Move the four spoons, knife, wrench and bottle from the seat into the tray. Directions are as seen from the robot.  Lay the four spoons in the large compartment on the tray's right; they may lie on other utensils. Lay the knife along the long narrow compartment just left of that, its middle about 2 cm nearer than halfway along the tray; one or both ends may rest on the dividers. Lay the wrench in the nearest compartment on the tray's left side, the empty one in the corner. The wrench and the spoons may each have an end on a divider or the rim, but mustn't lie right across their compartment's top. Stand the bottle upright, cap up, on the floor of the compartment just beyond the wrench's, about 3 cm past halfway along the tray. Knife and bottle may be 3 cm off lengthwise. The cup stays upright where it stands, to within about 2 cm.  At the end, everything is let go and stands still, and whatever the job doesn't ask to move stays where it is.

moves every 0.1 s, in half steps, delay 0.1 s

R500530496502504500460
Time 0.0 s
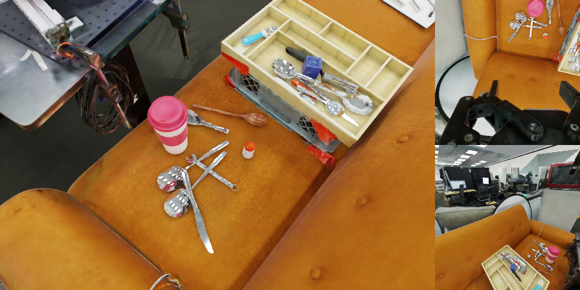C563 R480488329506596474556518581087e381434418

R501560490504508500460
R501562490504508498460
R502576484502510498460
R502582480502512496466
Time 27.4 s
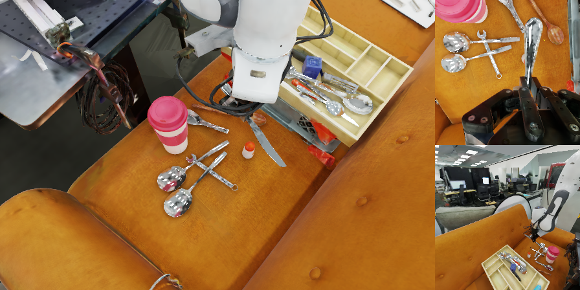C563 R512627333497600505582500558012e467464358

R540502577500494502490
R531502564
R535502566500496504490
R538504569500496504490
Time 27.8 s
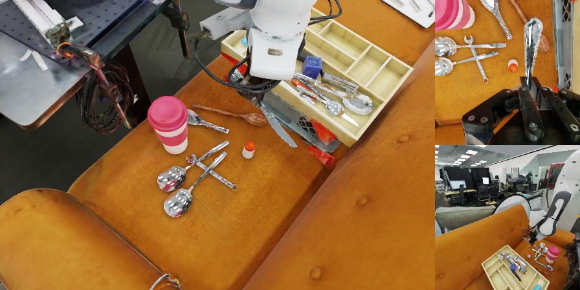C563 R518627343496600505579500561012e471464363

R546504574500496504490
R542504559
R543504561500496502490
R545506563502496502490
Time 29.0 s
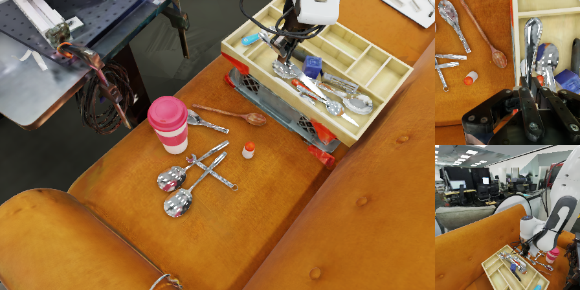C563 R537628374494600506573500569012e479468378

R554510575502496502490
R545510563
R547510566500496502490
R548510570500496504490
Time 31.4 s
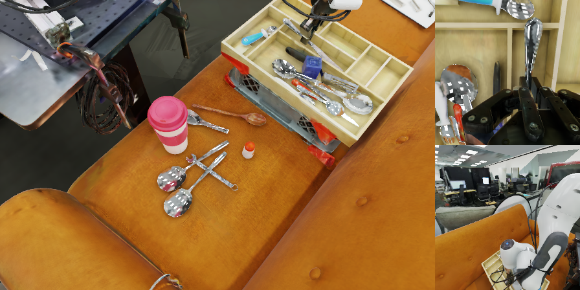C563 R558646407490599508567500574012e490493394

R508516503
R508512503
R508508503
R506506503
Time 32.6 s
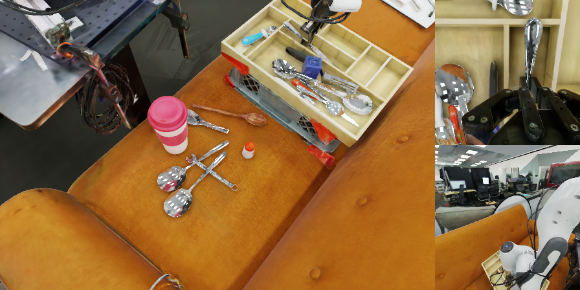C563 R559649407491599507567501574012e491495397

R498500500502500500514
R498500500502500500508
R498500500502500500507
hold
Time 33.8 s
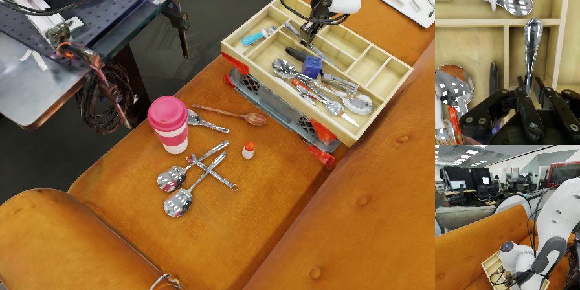C563 R559649408491599508567500574019e490494396

R487404468498512500500
R468376448496524502500
R444392427496530502533
R427414415494532503533
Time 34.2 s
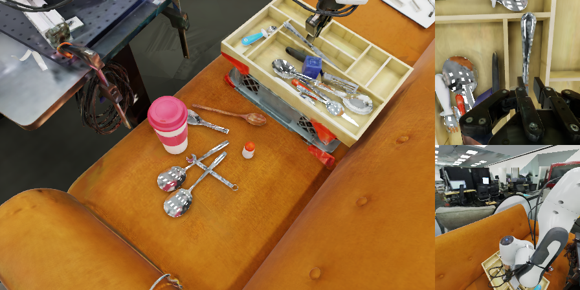C563 R561637402494599509572499569022e489486393

R419442412494532503530
R431464436494526503521
R437476438494526501513
R439480437494526501500
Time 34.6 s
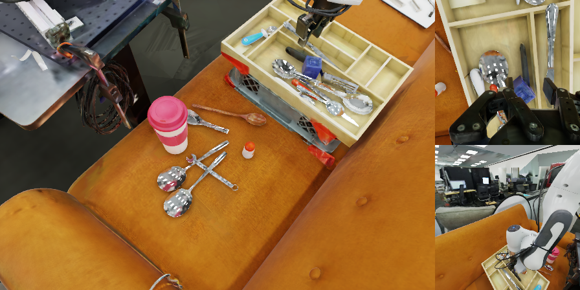C563 R553632390494600508580500560052e485477389

R436482428494530501500
R446480440496524502500
R447480438496524502500
R447480434496526500500
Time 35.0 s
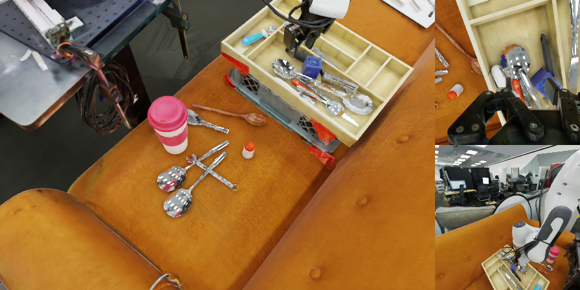C563 R546632380495600507586501551052e484474385

R442480425494530499500
R450480440496524502500
R448484440496526502500
R449488438496528502500
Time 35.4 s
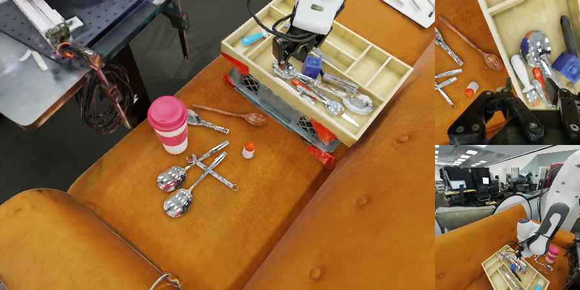C563 R540633370496600506591501542052e482473380

R446494429494530499500
R454494442496526500500
R454502442496526500500
R454512440496530502500
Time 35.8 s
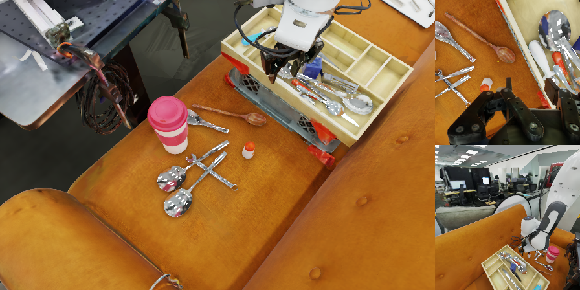C563 R533634360497600505595501531052e481472376

R451522434496532502500
R461520449496528502500
R465536450496528500500
R467548450494530499500
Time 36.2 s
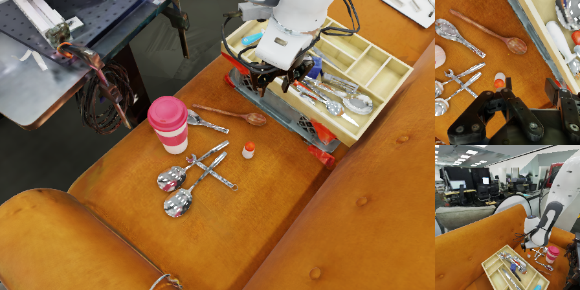C563 R527637351498600505598501519052e480474371

R464562446494534499500
R473552457496528500500
R481562458496526500500
R487570456496528500500
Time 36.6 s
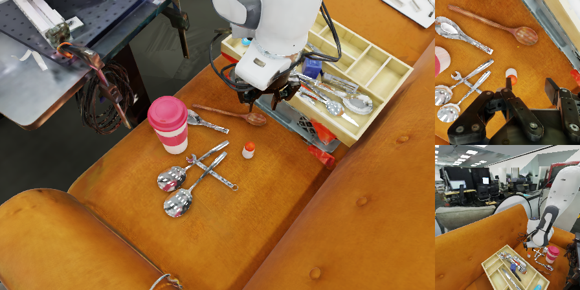C563 R521644344499600503600501506052e480480366

R491576457496530500500
R494570465496526500500
R497566470496522500500
R503560474496520498500
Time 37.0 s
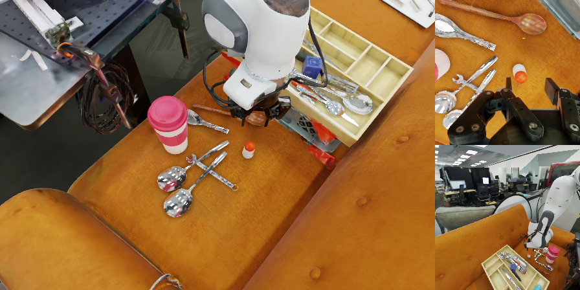C563 R518654339499600502600501495052e481488363

R504552478496518498500
R506546481496518498500
R506538485498516500500
R508532487498514500500
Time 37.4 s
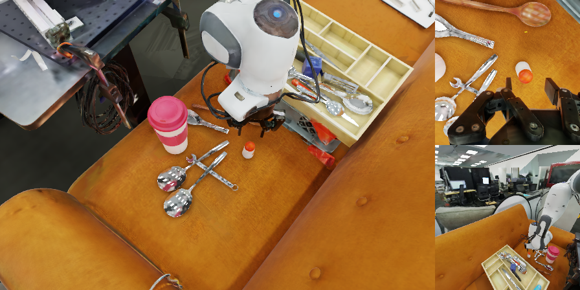C563 R517660337499600501599501489052e482494361

R508528487498512500500
R506526487498512500500
R504524486498510500500
R504524486498510500500
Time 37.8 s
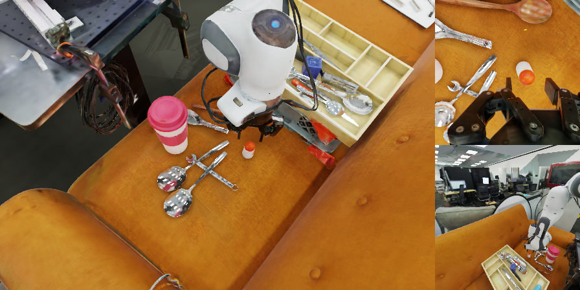C563 R517663336499600501599501486052e482497361

R503520488498510500500
R505514491498508500500
R507510493498506500500
R507506493498506500500
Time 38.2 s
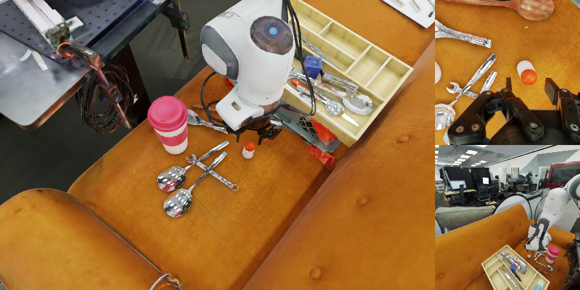C563 R516665335499600501599501484052e482499360

R507504495498506500500
R507504495498506500500
R504504496
R502504496
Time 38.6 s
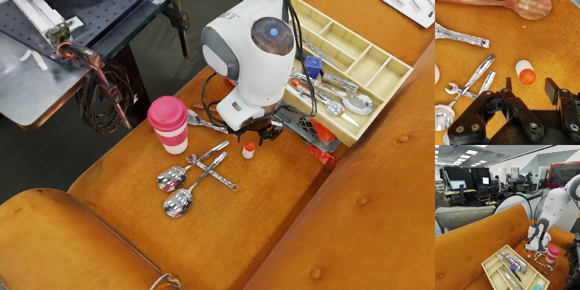C563 R517665335500600501598500482052e482499360

R500504498
hold
hold
hold
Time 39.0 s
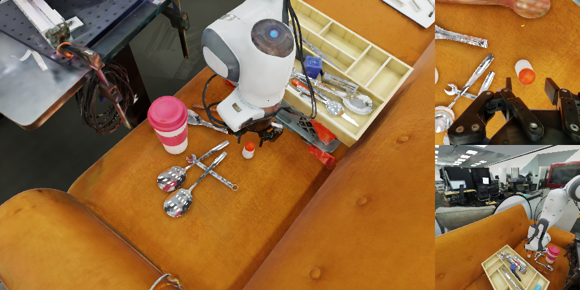C563 R517666334500600500598500481052e483500360

hold
hold
hold
hold
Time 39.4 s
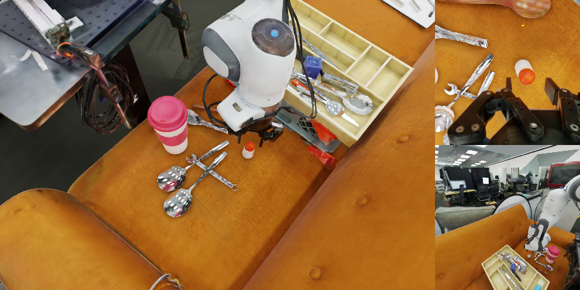C563 R517666334500600500598500482052e483500361

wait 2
R500516500
R502532502
R504534502
R504540502
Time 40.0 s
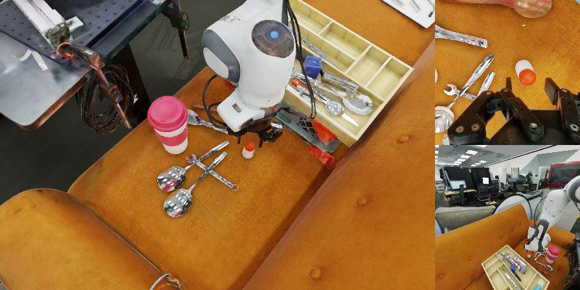C563 R517668335499600500598501482052e483502361

R506540503
R506530501
R506528499
R506526499
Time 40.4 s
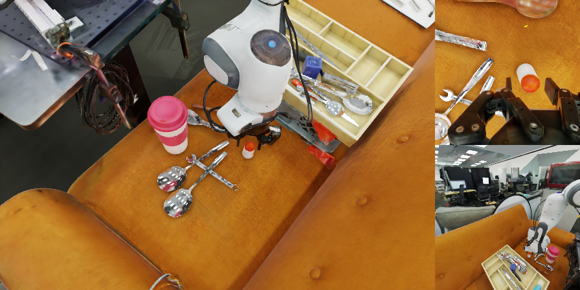C563 R517672335499600500598501482052e483507361

R506526499
R506522499
R504522500
R504522500
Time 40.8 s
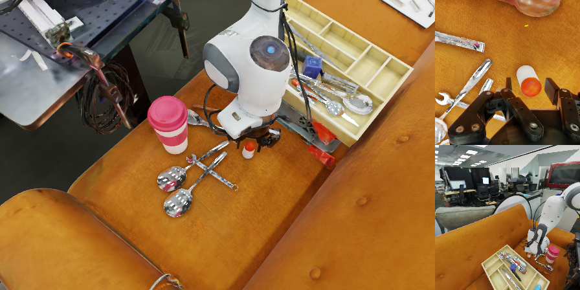C563 R517675335499600500598501482052e483509361

R504520500
R504516500
R504512498
R504508500
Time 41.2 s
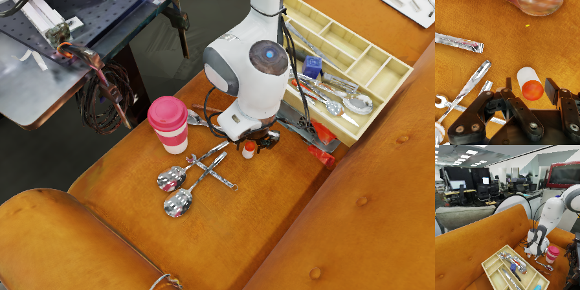C563 R517677335499600500598501482052e483511361

R504504500
R504504500
R504502500
R504502500
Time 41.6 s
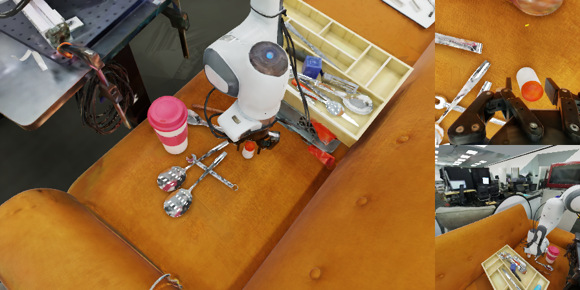C563 R517678335499600500598501482052e483512361

hold
hold
hold
hold
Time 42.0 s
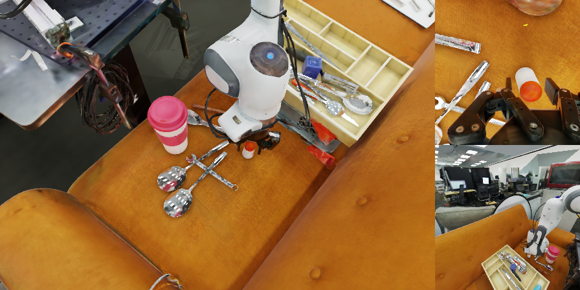C563 R518678335500600500598500482052e483512361

hold
R500500502500500500460
R498500502500500500460
R498500500500500500460
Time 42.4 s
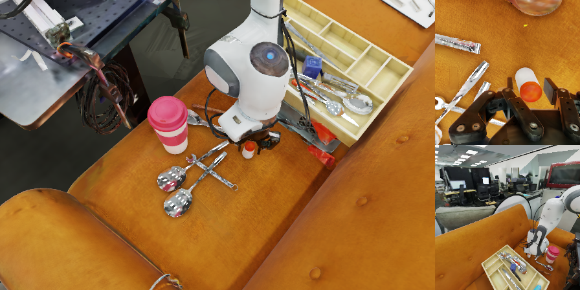C563 R518678335500600500598500482040e483512361

R498500500500500500460
R500500500500500500469
R500500500500500500470
R500500500500500500470
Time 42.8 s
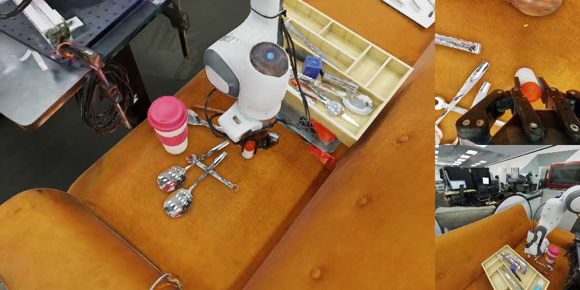C563 R518678335500600500598500482029e483512361

R500500500500500500470
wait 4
R500478500
R500456500
R500424500
R496396502
R491362505
R485338508
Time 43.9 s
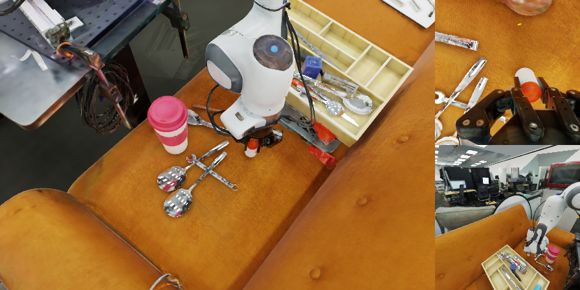C563 R520670334501600499598499482029e483504361

R479322510502502504490
R474360513504502504490
R468358518505504507490
R476358532505506507490
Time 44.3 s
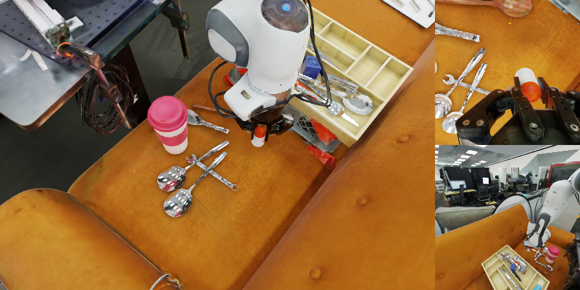C563 R522651333502600498598497482029e481487363

R488346539505506507490
R515352566505506507490
R534364586505506507490
R531400584505506507490
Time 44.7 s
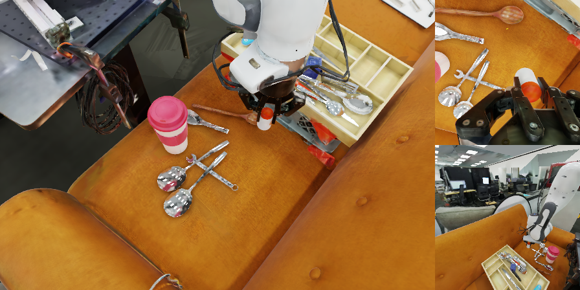C563 R526633338501600499598499480029e479473370

R516434568503506506490
R499462544504504504490
R489476525504504504490
R486480515506504505490
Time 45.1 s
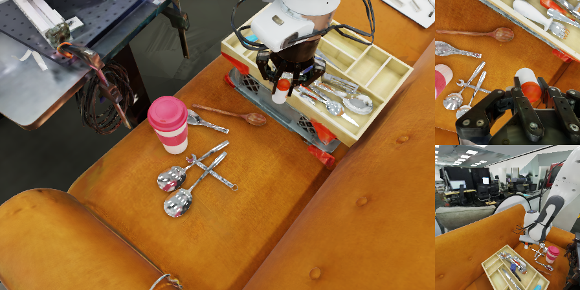C563 R532627347501600498598499479029e479467378

R490480515506504505490
R496478518506504505490
R501476522504504502490
R502476518
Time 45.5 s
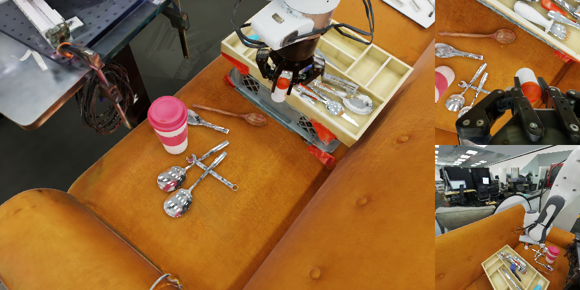C563 R532626348500600499598500478029e479467379

R498478516
R495480509
R491480507506502503490
R491480505506502503490
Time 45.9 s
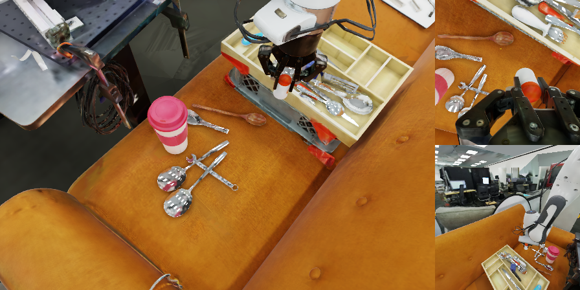C563 R532626349500600498597500478029e479466380

R491480507506502503490
R493482505
R493486505
R494492503
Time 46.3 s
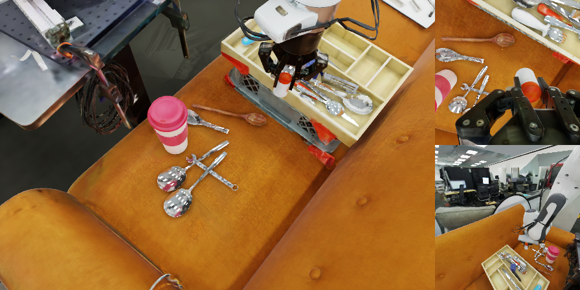C563 R532624349499600501597501475029e478465380

R492498503
R494502501
R496504500
hold
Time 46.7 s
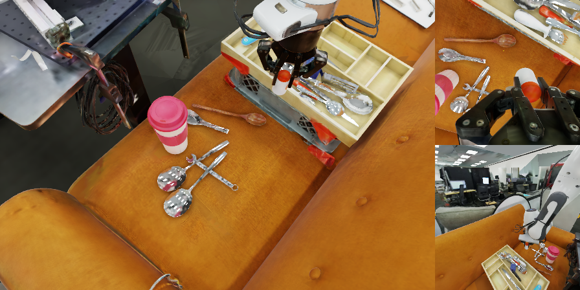C563 R531623350499600501597502477029e478464381

hold
hold
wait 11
R524502521
R543504543500502500490
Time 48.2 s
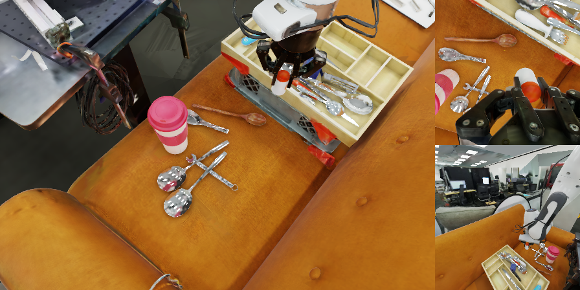C563 R531623350499600501597502477029e478464382

R543504543
R552508554500506502490
R554512558502508504490
R561514563501510506490
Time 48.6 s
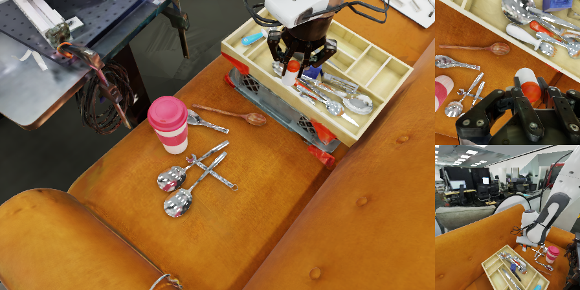C563 R539622358501600500598499478029e479465386

R549516550501510506490
R551516550501510506490
R552516552501510506490
R560516559503510506490
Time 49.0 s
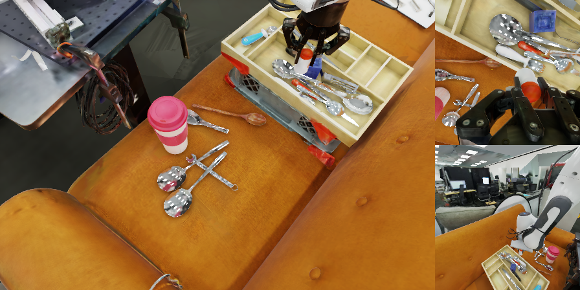C563 R547623367500600500597500476029e481468392

R549516548501510506490
R551516550501510506490
R552518552501510508490
R560518559501510508490
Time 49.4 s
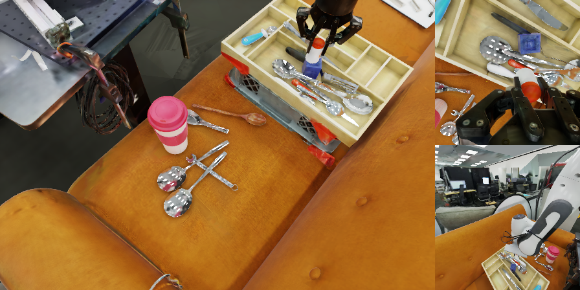C563 R555623375500600501596500474029e483471397

R549516546501508506490
R551516548499508506490
R553518548499510508490
R560518555499510508490
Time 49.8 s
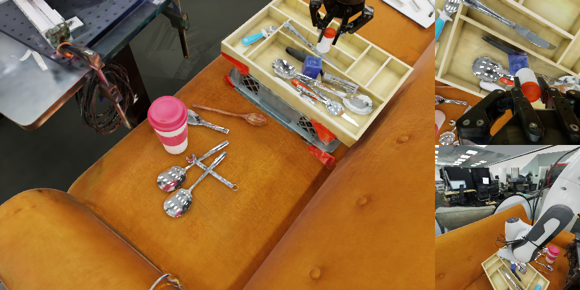C563 R564624384500600502596501472029e485475401

R549516544499508508490
R551518544499508506490
R555518545499508508490
R561518551499510508490
